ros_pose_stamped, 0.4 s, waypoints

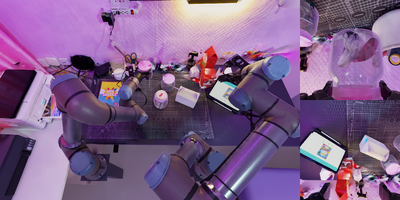R 371 -412 435, 48 -2 -87, 3 100 -1, 87. L 626 39 231, 88 -34 -32, 35 94 0, 82. Camera -99 -26 1090, 48 2 -88, 1 -100 -2
right_pose: {position: {x: 0.3706, y: -0.4125, z: 0.4353}, orientation: {x: 0.011, y: 0.968, z: -0.007, w: 0.251}}
right_gripper: {position: 0.0870}
left_pose: {position: {x: 0.6255, y: 0.0395, z: 0.2306}, orientation: {x: 0.146, y: 0.801, z: -0.105, w: 0.571}}
left_gripper: {position: 0.0817}

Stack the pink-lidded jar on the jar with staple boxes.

left_pose: {position: {x: 0.6167, y: -0.1390, z: 0.2240}, orientation: {x: 0.147, y: 0.802, z: -0.105, w: 0.570}}
left_gripper: {position: 0.0736}
